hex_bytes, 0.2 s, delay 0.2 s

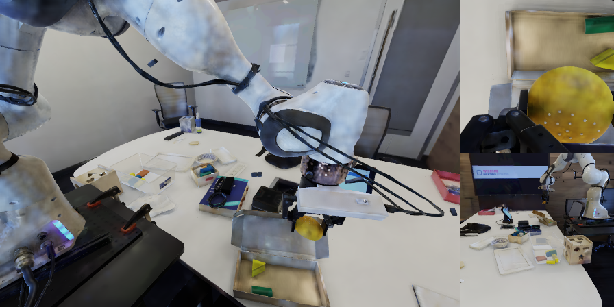R 184 387 324, 0 100 0, -98 0 18, 69. Camera 633, -1 46 89, 100 2 0

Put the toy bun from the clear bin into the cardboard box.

8037B791B846801801AC6
